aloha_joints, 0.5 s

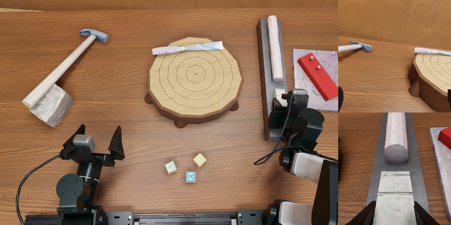R joints -14 87 17 41 -10 -4, 350 -308 73, 87 -4 -49, -6 -100 -2, 30. L joints 2 0 1 -8 9 -10, 239 221 179, 98 -15 -11, -13 -97 19, 98. Camera 32 38 900, 33 0 -94, -2 -100 -1
[0.027, 0.004, 0.025, -0.131, 0.163, -0.176, 1.00, -0.243, 1.524, 0.288, 0.716, -0.183, -0.066, 0.31]

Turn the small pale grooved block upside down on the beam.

[0.027, 0.004, 0.025, -0.131, 0.163, -0.176, 1.00, -0.222, 1.332, 0.693, -0.235, -0.120, -0.121, 0.18]
